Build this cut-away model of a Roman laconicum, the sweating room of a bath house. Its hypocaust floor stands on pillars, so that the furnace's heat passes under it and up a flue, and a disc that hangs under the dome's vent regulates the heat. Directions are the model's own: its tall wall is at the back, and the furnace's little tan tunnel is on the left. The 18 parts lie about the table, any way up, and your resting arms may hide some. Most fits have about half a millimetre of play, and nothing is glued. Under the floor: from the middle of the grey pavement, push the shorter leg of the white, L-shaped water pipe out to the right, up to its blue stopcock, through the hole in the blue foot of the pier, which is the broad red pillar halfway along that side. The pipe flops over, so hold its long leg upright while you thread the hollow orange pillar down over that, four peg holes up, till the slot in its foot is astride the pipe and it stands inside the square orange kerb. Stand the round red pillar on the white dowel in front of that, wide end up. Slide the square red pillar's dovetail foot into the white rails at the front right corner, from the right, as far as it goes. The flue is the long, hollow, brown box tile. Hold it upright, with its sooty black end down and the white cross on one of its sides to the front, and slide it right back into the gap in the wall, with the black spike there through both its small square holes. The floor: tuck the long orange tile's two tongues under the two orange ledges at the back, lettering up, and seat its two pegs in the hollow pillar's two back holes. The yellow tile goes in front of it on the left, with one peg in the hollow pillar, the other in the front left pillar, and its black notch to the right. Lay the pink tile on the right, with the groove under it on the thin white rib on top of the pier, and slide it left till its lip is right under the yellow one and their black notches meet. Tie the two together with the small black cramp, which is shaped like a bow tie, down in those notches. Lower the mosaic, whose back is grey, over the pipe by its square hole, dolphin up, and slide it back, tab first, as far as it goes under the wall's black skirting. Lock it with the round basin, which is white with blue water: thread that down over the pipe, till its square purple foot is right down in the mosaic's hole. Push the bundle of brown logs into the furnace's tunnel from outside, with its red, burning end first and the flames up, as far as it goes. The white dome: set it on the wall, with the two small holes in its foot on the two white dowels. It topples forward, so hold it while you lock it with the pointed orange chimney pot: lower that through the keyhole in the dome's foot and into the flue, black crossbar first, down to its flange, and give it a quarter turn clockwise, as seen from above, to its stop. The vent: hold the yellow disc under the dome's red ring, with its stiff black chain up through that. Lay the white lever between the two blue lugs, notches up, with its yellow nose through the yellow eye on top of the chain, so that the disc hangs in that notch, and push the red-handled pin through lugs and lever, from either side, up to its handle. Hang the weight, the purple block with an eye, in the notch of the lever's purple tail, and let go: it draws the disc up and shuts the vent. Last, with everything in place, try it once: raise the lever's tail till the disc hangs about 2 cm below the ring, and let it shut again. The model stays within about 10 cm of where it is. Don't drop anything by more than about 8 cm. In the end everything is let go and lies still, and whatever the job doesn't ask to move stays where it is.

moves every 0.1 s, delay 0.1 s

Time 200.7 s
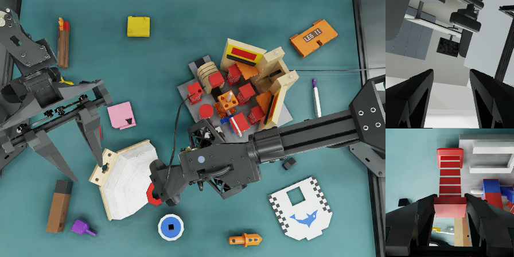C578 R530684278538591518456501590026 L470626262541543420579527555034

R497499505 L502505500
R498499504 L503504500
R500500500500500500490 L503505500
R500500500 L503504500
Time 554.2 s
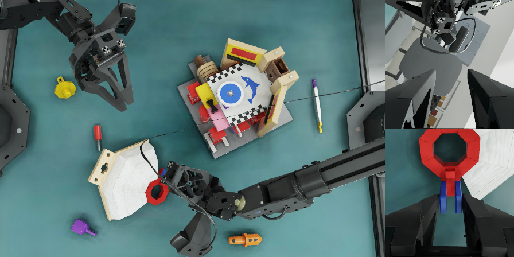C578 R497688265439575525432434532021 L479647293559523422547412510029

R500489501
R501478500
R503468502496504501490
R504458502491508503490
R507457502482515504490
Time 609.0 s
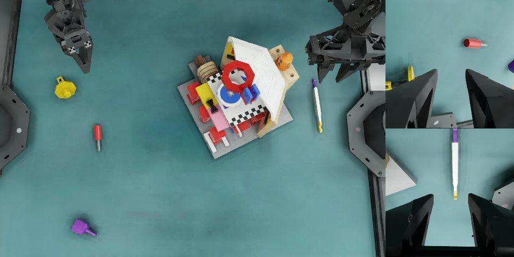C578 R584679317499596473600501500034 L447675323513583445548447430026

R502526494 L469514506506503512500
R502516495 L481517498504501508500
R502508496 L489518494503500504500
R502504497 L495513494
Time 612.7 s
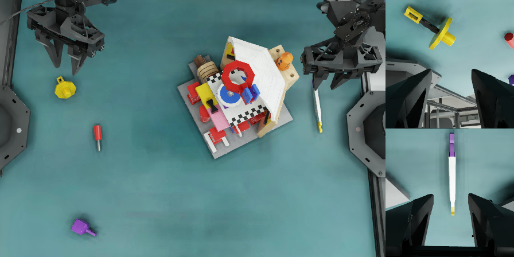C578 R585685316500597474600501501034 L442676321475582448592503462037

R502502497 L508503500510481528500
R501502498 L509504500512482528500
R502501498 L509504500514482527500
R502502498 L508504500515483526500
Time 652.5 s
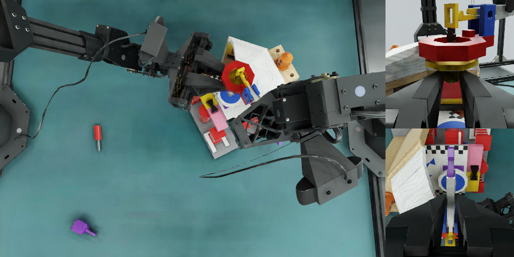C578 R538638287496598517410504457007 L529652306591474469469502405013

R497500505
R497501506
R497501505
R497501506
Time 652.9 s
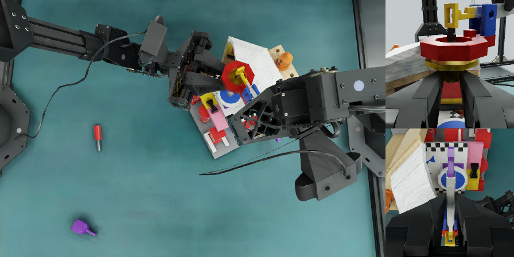C578 R538638289496598517410504457007 L529652307592474469469502405013

R496501506
R496501506 L500500498
R496501505 L500500496
R496501506 L501500497
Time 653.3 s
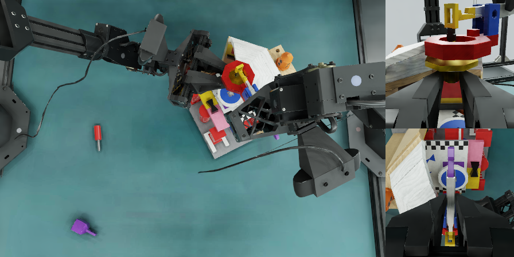C578 R537638289496599516410504457007 L529652308592474470469502405013

R496501506 L501500497
R497501505 L500499496
R497500505 L500500496
R497501504 L500500496
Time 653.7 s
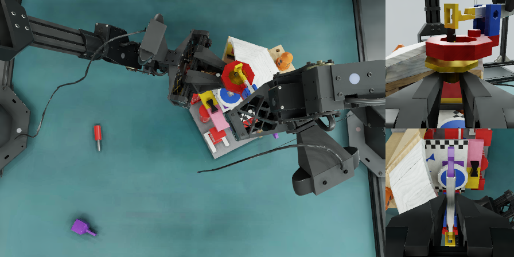C578 R537638290496599517410504457007 L529651308592474470470502405013

R497501504 L500501496
R500500500 L500500496
L501500496
L501500496
L501500496
L500500497
L500499496
R500500500500501500493 L500500497
L501500496
L501500496
R500500500500502500493 L500500497
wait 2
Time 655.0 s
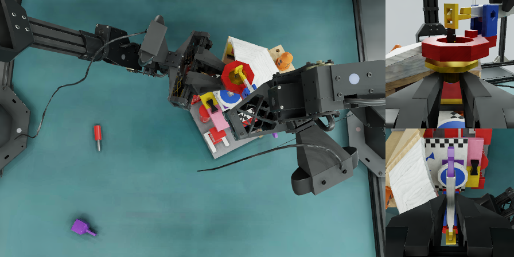C578 R537638290496598517410503457007 L529652307592474470469502405013

hold
hold
hold
hold
hold
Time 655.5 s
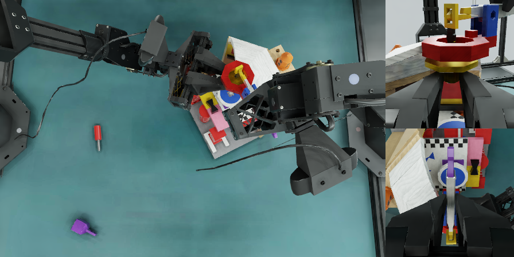C578 R537638290496598517409503458007 L529652307592474470469502405013

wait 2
R500501500
R500502500501500500494
R500502501
R500502501502500499494
R500502503
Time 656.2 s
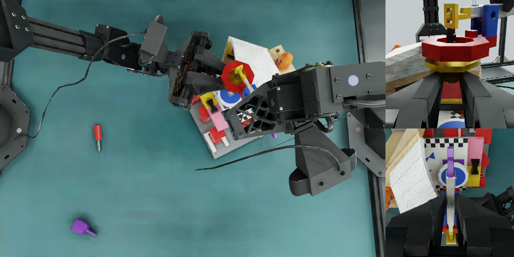C578 R537638290496598518409504459007 L529652307592474470469502405013

R499502503
R499502503
R499502504
R499502504
R499502504
R499501504
R499502503
R499502503
R499501502
R499501502
R498501502
R499501502
R499501502
R499501502
R499501503
R498501502
R498501502
R499501502
R500501503
R500501503
R501501504
R501501504
R501501504
R501501504
R501501503
R501501503
R500501503
R500501503
R501501503
R501501503
R501501503
R501501503
R501501503
R501501503
R501501503
R501501503
R501501502
R501501502
R501501502
R501501503
R501501503
R501501502
R501501502
R501501502
R501501502
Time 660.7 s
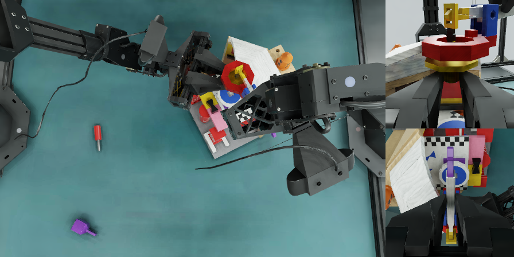C578 R536638290497598518409505459007 L529652307592474470469502405013

R501501502
R501501502 L501500498
R501501502 L502501497
R501501502 L503501496
R501501502 L503502495500500501490
R502501502 L503502496
R501501502 L503501497
L502500499
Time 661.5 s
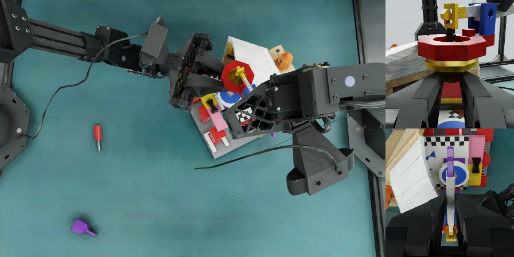C578 R536638291497598518409505459007 L529652306592475470469502405013

R501500502
R502501501 L501499500
L501499501
R502500501 L501498502
R502501501 L501499502
L501497501
R502501501 L500498502
L501498503
L501497503
L501497503
L500499502
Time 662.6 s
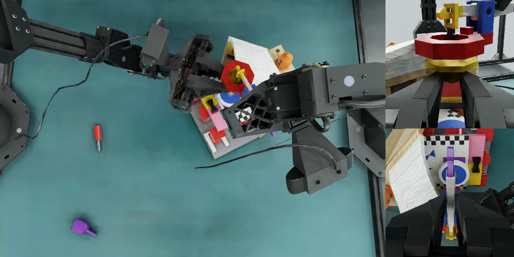C578 R536639291496598519409504459007 L529652306592475469469502405013

R502499500 L501497502
L501497503
L501498503
L501497503
L501497503
L501498502
L501497503
L500498501
L500498503
hold
L500498501
L500499502
L500498501
L500499502
L499500502
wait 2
L499500502
L499501503
L499501503
L499501502
L499502502500499500524
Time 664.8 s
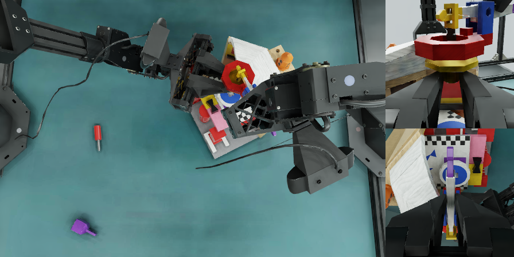C578 R537639291497598519409505459007 L530652306592475469469502405013

L499501502500499499524
L499501502499499500518
L499502502
L499502503
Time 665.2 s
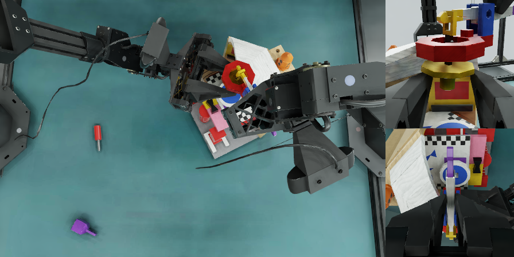C578 R537639291497598519409505459007 L529652306592474469469502405035

L499503502
L499502502
L499503502
L499503502
L499503502
L499503502
L499503502
L499503501
L499503501
L499503502
L499503501
L499502501
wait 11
L500503500
L500506501501501500500
L500509500
L500509501
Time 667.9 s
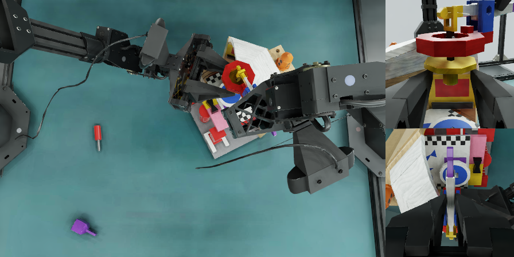C578 R537639291497598519409505459007 L529653306592475469469502405035

L498507501
L496504501
L493504502
L492505502
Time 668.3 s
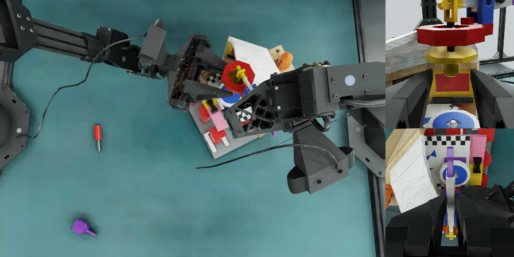C578 R537639291497598519409505459007 L528655307592475469469503405035

L492505501
L492504502
L492503501
L492502502
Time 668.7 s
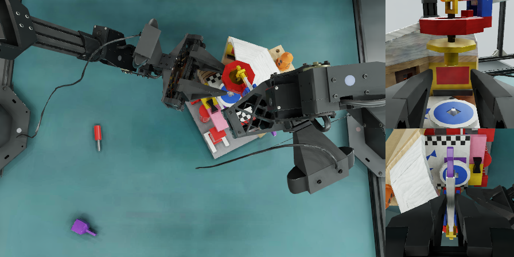C578 R537639291497598519409505459007 L525656308592475469469502405035

L492502502
L492501501
L492500502
L492499502
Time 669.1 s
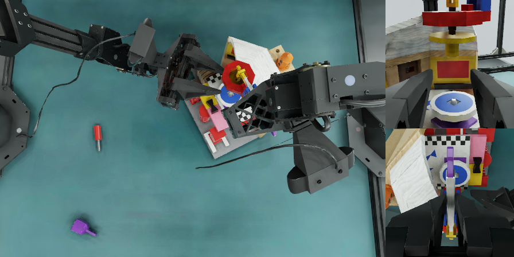C578 R537639291497598519409505459007 L522658309592476469469502405035

L492498501
L491497501
L492497501
L495496501
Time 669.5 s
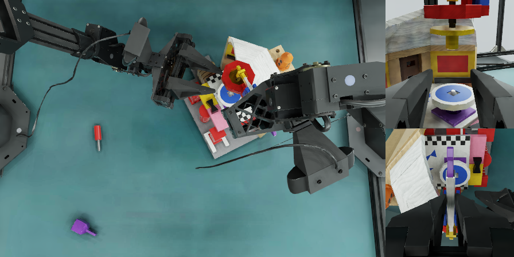C578 R537639291497598519409505459007 L520659310592476469469501405035

L497496500
L499495498
L499494498
L499494498
L499494498
L499494499
L499494498
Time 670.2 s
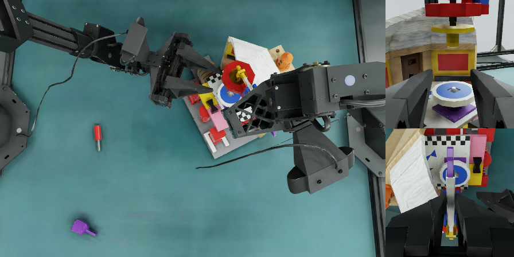C578 R537639291497598519409505459007 L519659310592476469469502405035

L499496499
L500497499
L500496499
L500496499
L500496499
L500496499
L500498499
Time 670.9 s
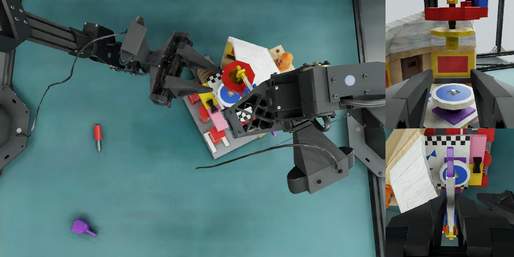C578 R537639291497598519409505459007 L519658310592475469469502405035

hold
hold
L500498499
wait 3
L491502500500501500500
L482505501502503500500
L471511491507513504500
L465515483512522506500
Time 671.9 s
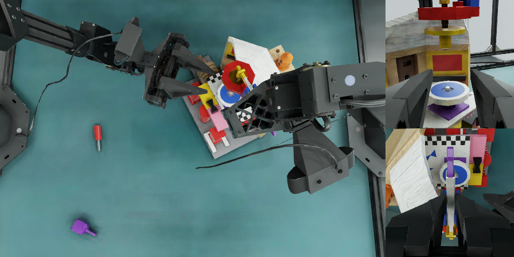C578 R537639291497598519409505459007 L514659308590477462462505408035

L458521477515528509500
L452526475517531512500
L445531480518531514500
L441534485519530515500
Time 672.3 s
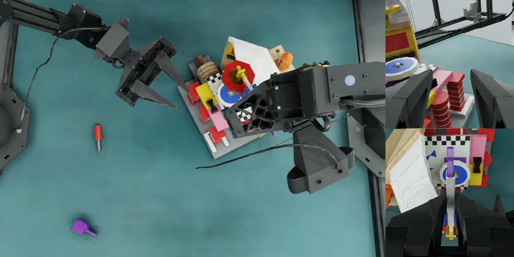C578 R537639291497598519409505459007 L498666300571498430431516430035

L436536494519529516500
L434537501519528517500
L434535508518525517500
L436533513518523517500
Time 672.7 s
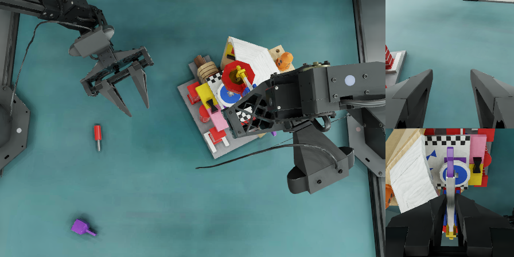C578 R537639291497598519409505459007 L475678299540527412408514462035

L444527515515519515500
L452523515513515513500
L464519509510511510500
L473518503507509508500
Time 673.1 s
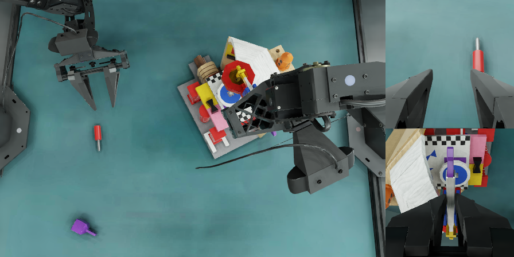C578 R537639291497598519409505459007 L457685304517546413401505484035

L485516494503505506500
L493515487501502504500
L497511487
L498507491
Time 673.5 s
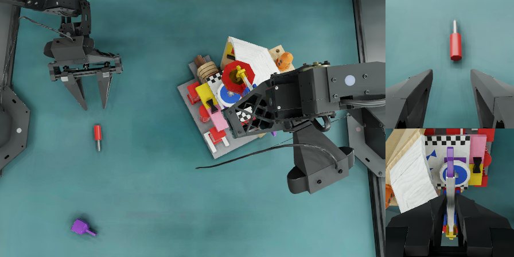C578 R537639291497598519409505459007 L454689302511551415401502488035

L498504494
L498504495
L498504495
L499503496
L499503496
L499504496
L499503496
L498503495
L499504496
L499504496
L499504496
L499504496
L499503496
L499503496
L499503496
L499504496
L499503496
L499503496
L499503496
L499503497
L499503497
L499503496
L499503497
L499509488498499502500
L499513481498498502500
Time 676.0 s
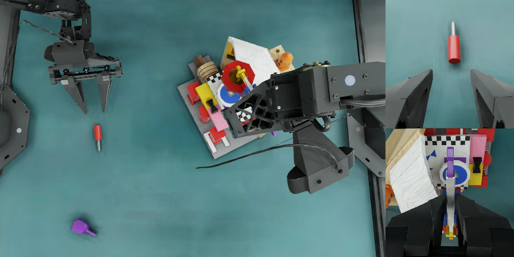C578 R537639291497598519409505459007 L454690301512551415401502487035

L499512482
L500511483
L500511484498499502500
L499512484499499503500
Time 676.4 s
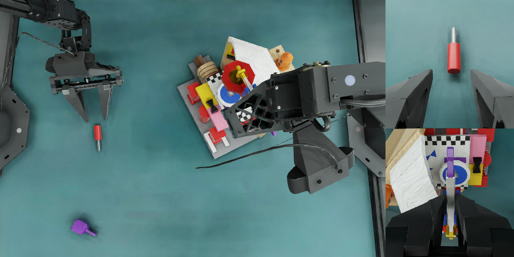C578 R537639291497598519409505459007 L454693296513551415401502486035

L499510486499500503500
L499509488
L499508489
L499508489
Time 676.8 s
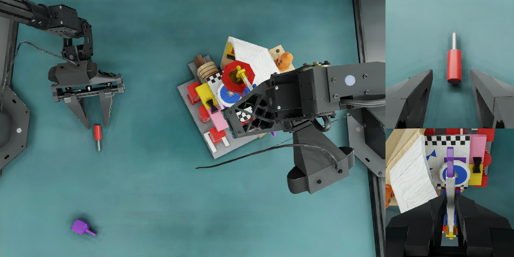C578 R537639291497598519409505459007 L455694293513552415401501485035

L498508489
L498507490
L498507491498499501500
L498506493
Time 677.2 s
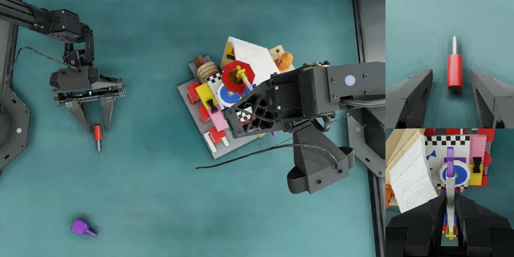C578 R537639291497598519409505459007 L455696291514552415401501485035

L497505494
L497505495498501503500
L497505495498501502500
L497504496498500502500
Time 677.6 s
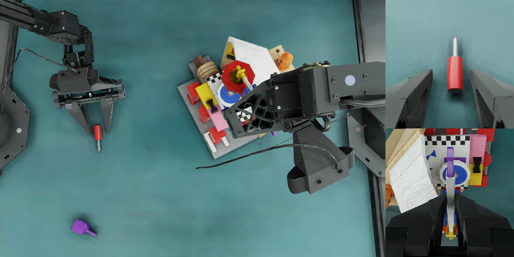C578 R537639291497598519409505459007 L455696290514551415401501485035

L497504496
L497504496
L498504496
L497504496
L497504496
L497504496
L497504497
L497504497
L498503497
L498502497
